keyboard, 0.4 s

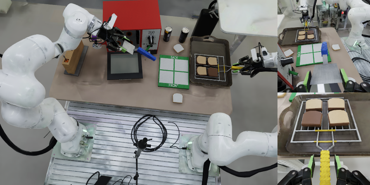R 677 1129 664, -78 62 8, 11 1 99, 46. L -52 877 651, 84 49 -24, -22 -10 -97, 63. Camera 1170, 2 92 39, 100 -2 0

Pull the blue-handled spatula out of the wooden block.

R> x1 L> d34 f7 s17 i2 q1 l7 x40
